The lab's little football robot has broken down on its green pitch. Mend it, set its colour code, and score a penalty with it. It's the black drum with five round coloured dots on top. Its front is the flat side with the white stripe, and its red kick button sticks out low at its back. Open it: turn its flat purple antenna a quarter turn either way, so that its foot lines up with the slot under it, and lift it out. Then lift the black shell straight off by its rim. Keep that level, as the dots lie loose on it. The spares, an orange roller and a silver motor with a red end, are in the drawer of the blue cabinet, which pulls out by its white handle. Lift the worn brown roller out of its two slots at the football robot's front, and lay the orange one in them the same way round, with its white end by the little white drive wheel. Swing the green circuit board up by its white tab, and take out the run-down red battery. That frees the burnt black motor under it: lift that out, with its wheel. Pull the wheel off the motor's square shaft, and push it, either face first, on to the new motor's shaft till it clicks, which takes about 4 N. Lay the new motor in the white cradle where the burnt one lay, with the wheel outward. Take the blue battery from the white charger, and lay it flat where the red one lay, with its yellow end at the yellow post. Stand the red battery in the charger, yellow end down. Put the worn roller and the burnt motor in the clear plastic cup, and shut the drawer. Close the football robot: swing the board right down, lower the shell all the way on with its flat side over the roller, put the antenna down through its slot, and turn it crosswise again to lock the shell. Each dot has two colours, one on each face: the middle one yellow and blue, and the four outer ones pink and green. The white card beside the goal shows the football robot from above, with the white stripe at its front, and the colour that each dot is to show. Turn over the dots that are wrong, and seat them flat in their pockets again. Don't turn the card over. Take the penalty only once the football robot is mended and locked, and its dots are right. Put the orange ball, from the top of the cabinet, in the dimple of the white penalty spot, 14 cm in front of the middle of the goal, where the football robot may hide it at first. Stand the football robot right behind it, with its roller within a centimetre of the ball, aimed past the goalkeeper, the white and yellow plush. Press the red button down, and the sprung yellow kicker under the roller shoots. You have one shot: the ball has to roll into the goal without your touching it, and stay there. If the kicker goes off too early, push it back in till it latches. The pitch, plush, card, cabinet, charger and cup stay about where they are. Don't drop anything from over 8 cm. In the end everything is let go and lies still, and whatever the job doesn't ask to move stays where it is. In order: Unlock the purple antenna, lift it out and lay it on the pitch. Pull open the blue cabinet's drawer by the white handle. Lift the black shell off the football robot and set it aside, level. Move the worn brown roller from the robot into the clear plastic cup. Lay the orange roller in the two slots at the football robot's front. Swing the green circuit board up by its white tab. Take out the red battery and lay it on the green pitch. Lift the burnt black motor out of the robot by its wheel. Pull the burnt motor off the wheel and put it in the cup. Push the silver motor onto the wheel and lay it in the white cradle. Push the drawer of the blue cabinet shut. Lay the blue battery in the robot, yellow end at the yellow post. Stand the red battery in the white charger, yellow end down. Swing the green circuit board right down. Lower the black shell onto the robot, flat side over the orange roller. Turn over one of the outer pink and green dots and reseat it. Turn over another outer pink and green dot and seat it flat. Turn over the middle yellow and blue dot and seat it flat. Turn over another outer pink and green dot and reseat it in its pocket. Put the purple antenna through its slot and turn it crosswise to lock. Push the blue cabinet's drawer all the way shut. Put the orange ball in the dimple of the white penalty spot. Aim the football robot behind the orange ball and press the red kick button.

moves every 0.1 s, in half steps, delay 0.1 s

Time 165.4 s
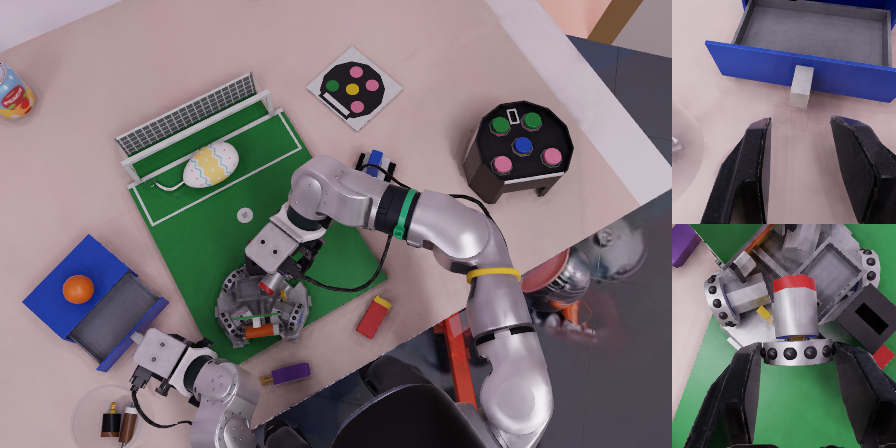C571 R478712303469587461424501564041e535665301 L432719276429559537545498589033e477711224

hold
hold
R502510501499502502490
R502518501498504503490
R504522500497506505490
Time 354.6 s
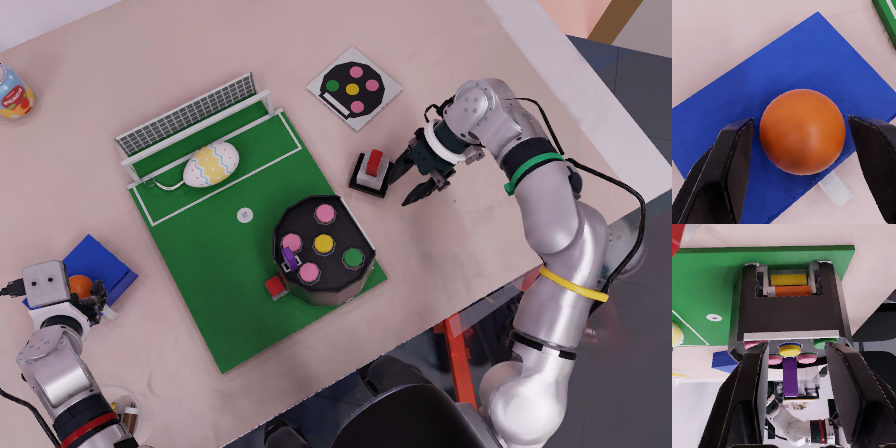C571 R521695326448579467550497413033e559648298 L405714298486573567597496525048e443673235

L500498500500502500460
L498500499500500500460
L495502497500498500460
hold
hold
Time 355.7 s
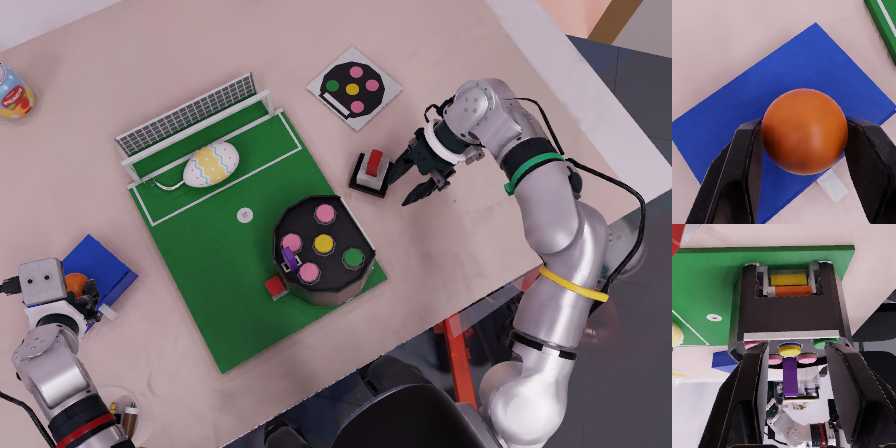C571 R521695326448579467550497413033e559648298 L406710298485573567597497524041e443671234

L569480533506520499490
L573486533507520497490
L575492535508518498490
L578496537508520498490
L580498538510520499490
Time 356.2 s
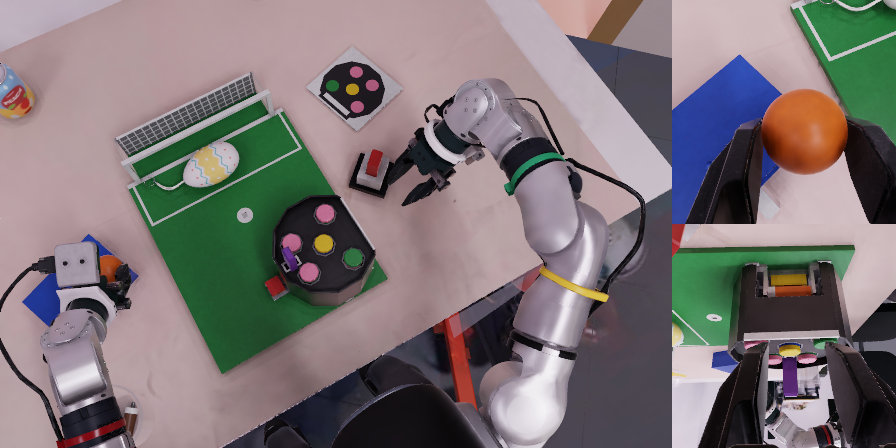C571 R521695326448579467550497413033e559648298 L419707305495570571599497511041e443672232

L582502539508520498490
L578506537508520498490
L577510538508520498490
L576516537510520499490
L575520535508520498490
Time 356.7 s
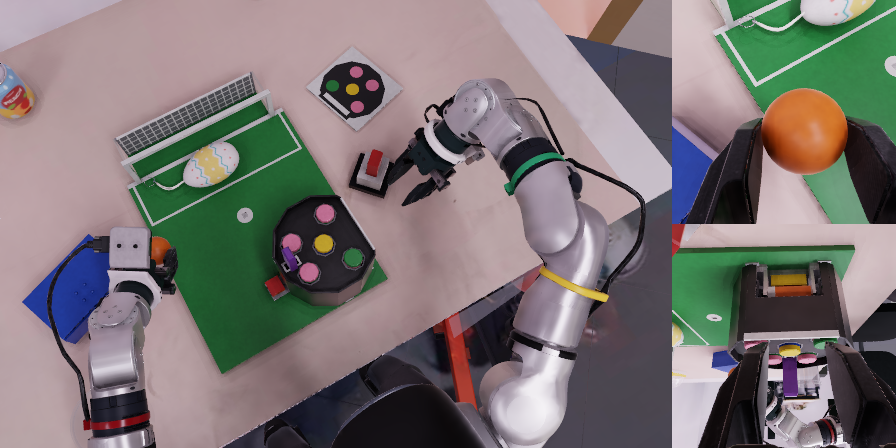C571 R521695326448579467550497413033e559648298 L436710312506566575600496496041e444677234

L572522535509520501490
L569526533509518501490
L565528531507518500490
L543518522504512500490
L532516517504508500490
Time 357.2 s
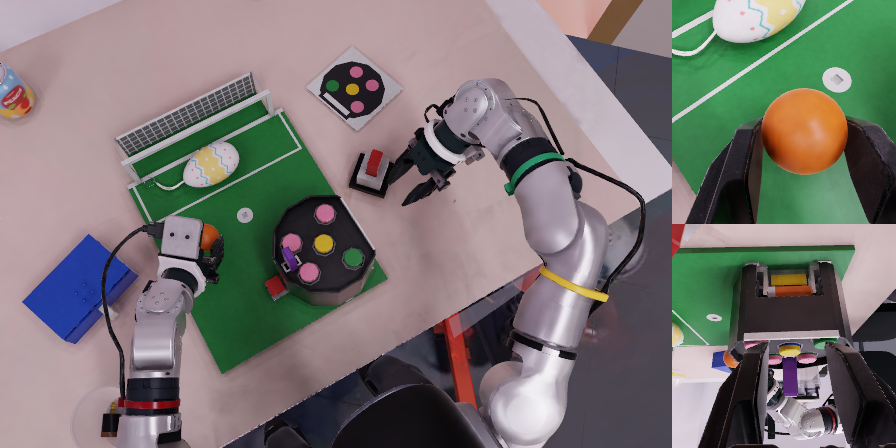C571 R521695326448579467550497413033e559648298 L451715319517562576598495482041e448682238

L528514515504508500490
L533514518504508500490
L527514514503508499490
L524512510503506499490
L518508509
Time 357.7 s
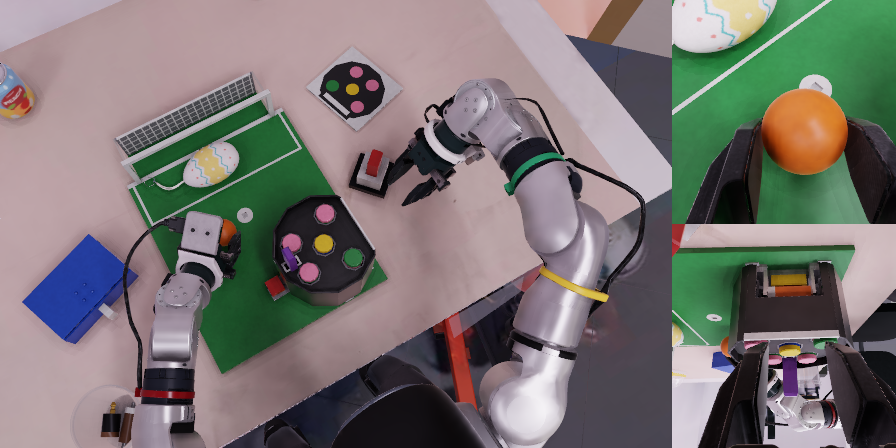C571 R521695326448579467550497413033e559648298 L457719322521560577597496477041e450684241

L518508509503506499490
L518506509
L518508509
L519506507501506498490
L513504506
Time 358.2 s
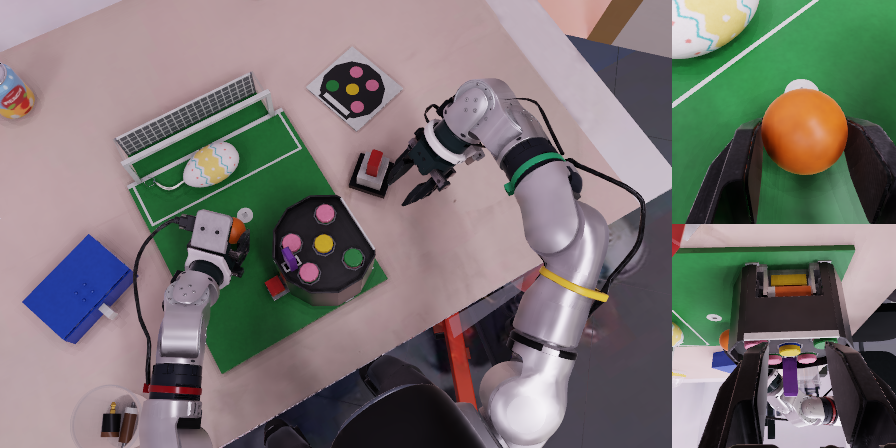C571 R521695326448579467550497413033e559648298 L460720323523560577597496474041e452685242

L507500504
L507496504
L507496504
L507494504
L507496504
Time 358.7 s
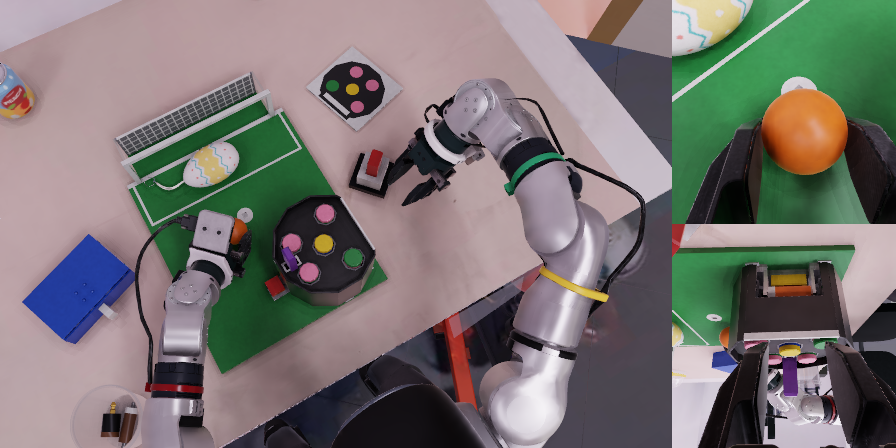C571 R521695326448579467550497413033e559648298 L460721323524560577596496473041e452686242

L505496503
L503496502
hold
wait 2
L504498517
L508498529
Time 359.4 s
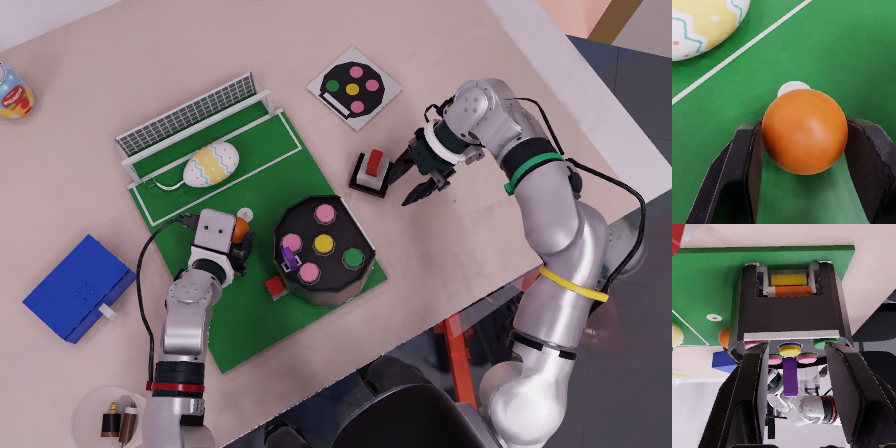C571 R521695326448579467550497413033e559648298 L461721324524559577596496473041e453685243

L503500525
L498506518
L498506518
L503504518
L498506515
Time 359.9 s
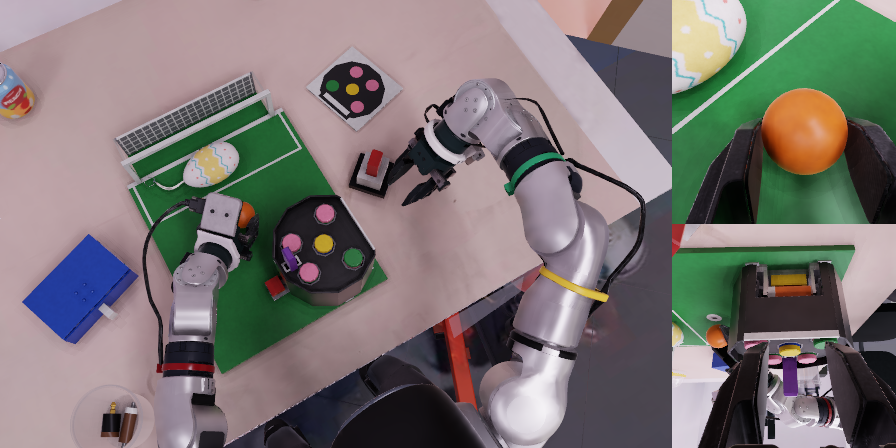C571 R521695326448579467550497413033e559648298 L463720330525559577596496472041e456684249

L496506510
L500510507
L499516506
L501516506
L498512503
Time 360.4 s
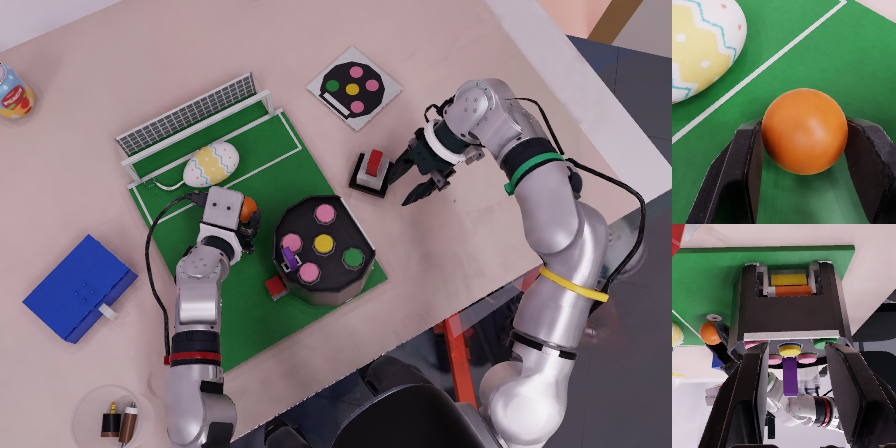C571 R521695326448579467550497413033e559648298 L464721332525559577596495473041e459683252

L496506500
L498504499
hold
hold
L498506499
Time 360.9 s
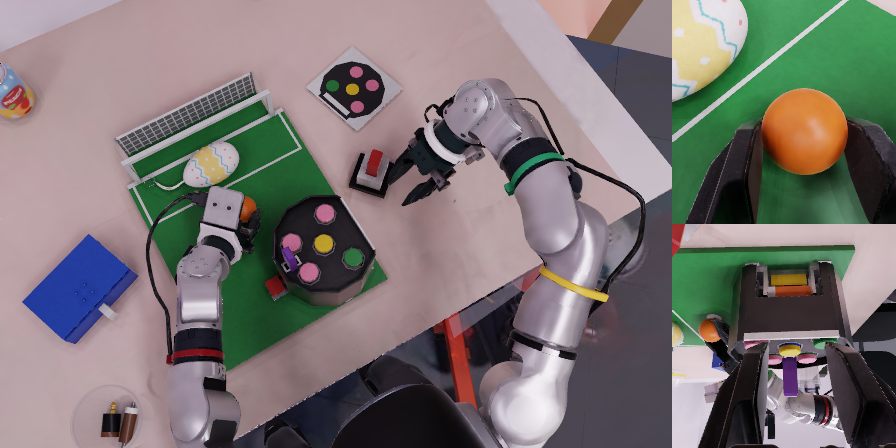C571 R521695326448579467550497413033e559648298 L463722332524559577596496473041e460683252

L498508499
L498510499
L500510500
L499508497
L499506497
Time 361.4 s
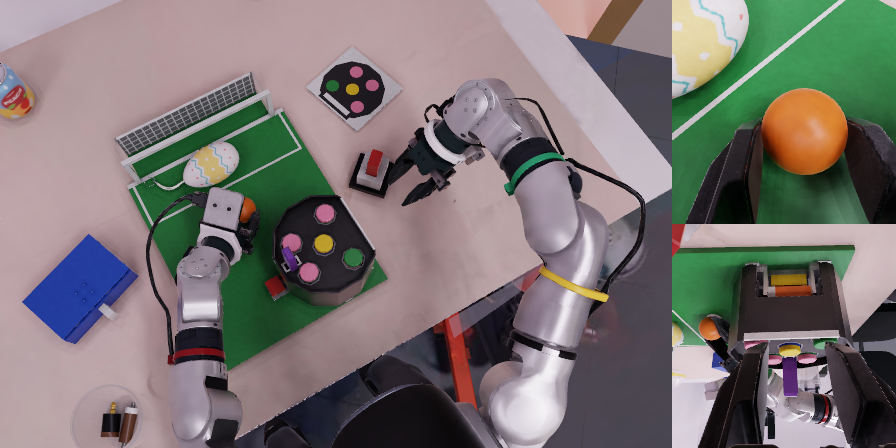C571 R521695326448579467550497413033e559648298 L463723333524559577596496473041e460684253

L499506497
L499506497
L499506497499498502514
L499506497499498502505
L501504498
L497504498
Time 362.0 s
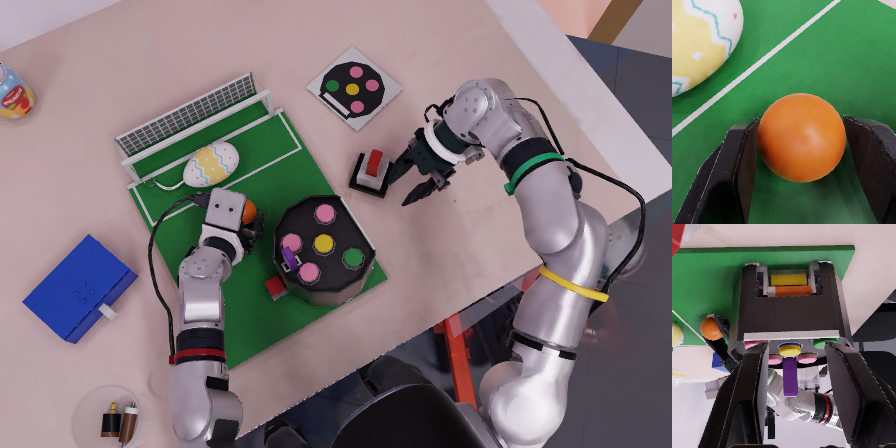C571 R521695326448579467550497413033e559648298 L464723332525559577596496472047e461684252

L497502498
hold
hold
hold
hold
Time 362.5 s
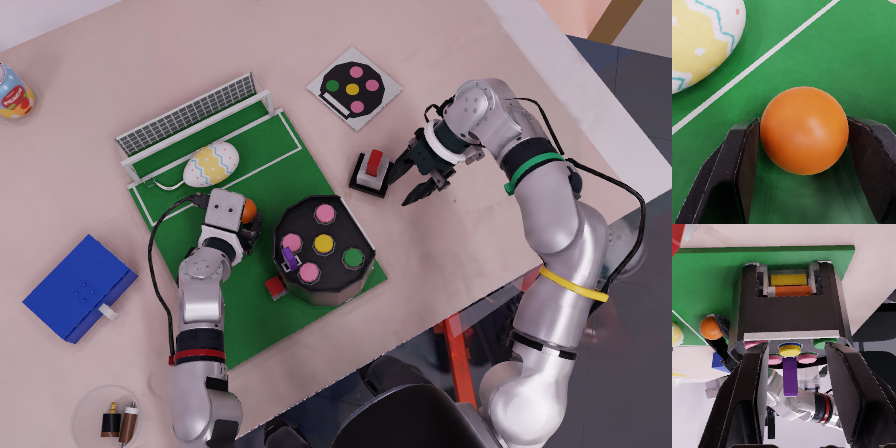C571 R521695326448579467550497413033e559648298 L463724332524559577596497473047e460684252

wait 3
L500500500500500500511
L500500500500500500511
L500500500500500500508
hold
hold
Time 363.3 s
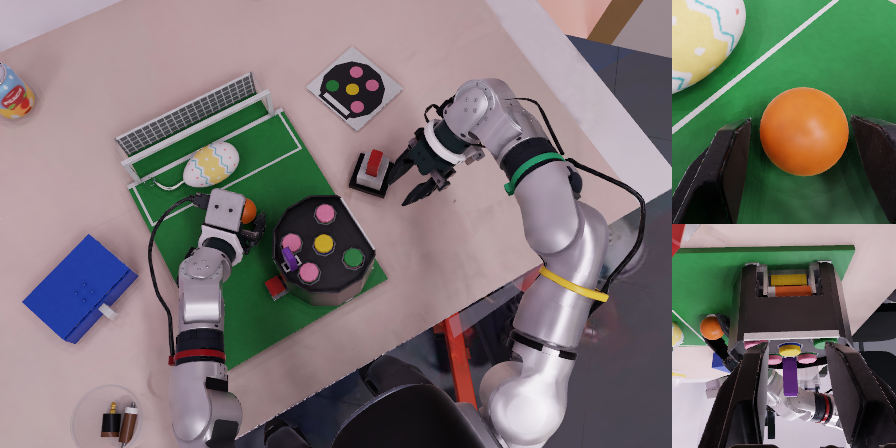C571 R521695326448579467550497413033e559648298 L463724332524559577596497473056e460684252

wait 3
L497492489
L493484477
L494474468
L502470471
L503468472
L502468471
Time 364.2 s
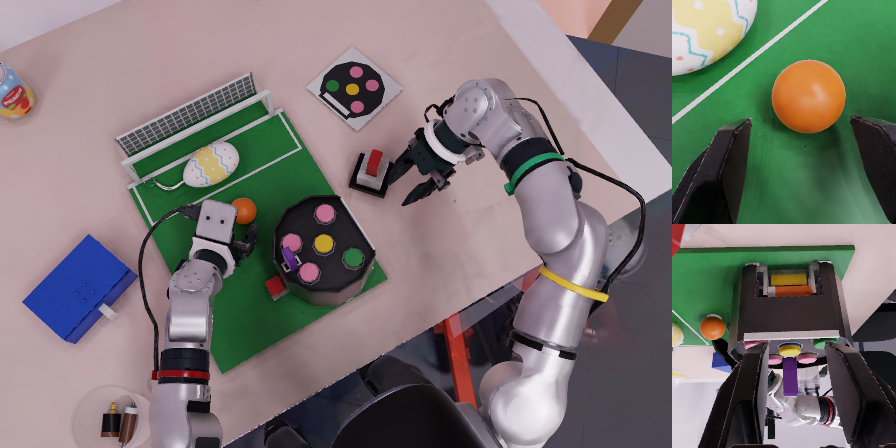C571 R521695326448579467550497413033e559648298 L460721326523560577596498473056e454685246

L502476482
L504484493
L505492503
L501494503
L499496502
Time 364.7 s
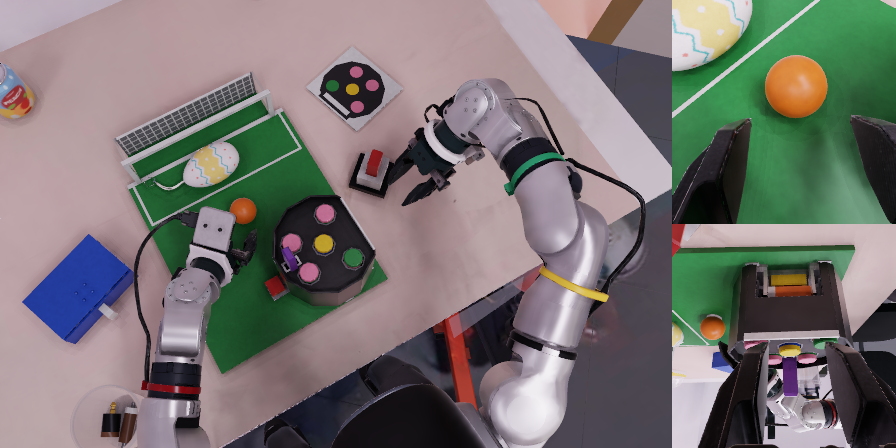C571 R521695326448579467550497413033e559648298 L461718323524560576596498472056e451684242

L499494502
L499496502
hold
hold
hold
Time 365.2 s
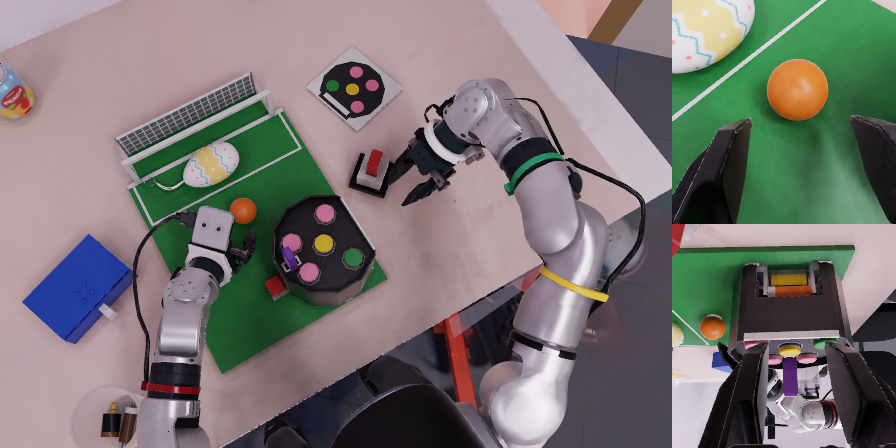C571 R521695326448579467550497413033e559648298 L461717323524559577596497473056e451684242

hold
L506472490500510500500
L510444480500518500500
L510446480498518499500
L521462470498528499500
L525478459497536501500
L524484449498544503500
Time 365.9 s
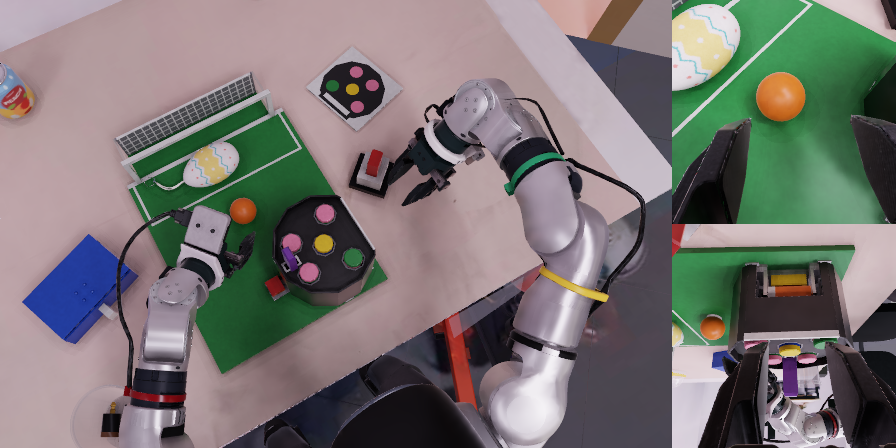C571 R521695326448579467550497413033e559648298 L462710319534560573592496461056e448680240

L529490450500546504500
L527502449500546504481
L525512447500546504481
L523526448498544503487
L519530453498540503500
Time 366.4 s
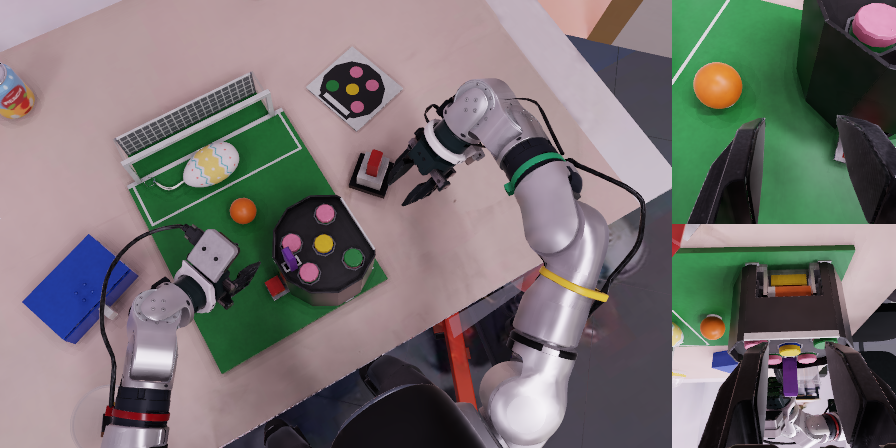C571 R521695326448579467550497413033e559648298 L468709308555561557574496433040e445677235

L511528462498530503500
L506526471498524503500
L503522476499518502500
L503520480499514502500
L503516483497512501500
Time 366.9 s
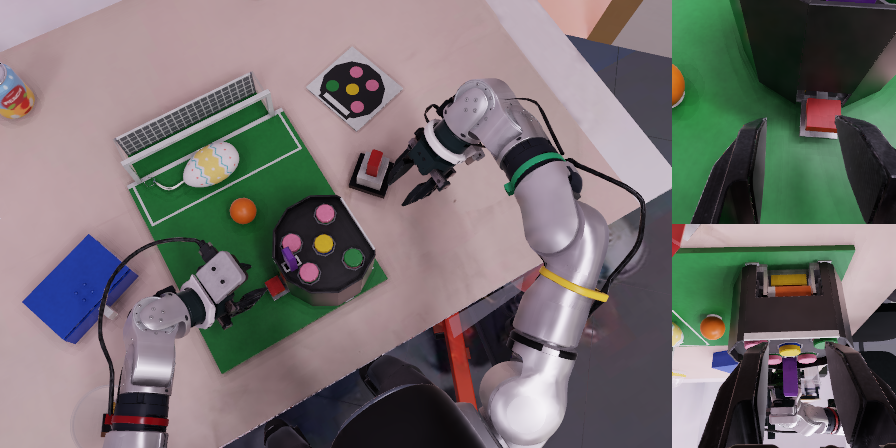C571 R521695326448579467550497413033e559648298 L471714301565562545559497419039e444679233

L504516486497510501500
L503516488497510501500
L504516486499510502500
L503514488499510502500
L501510491499506502500
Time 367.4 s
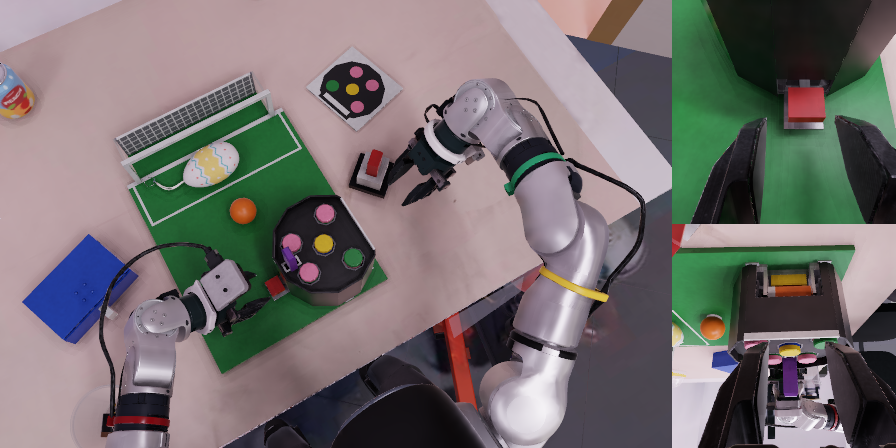C571 R521695326448579467550497413033e559648298 L472717298568562539552497415039e445680233

L498506496
L499506497
L499506497
L499504497
hold
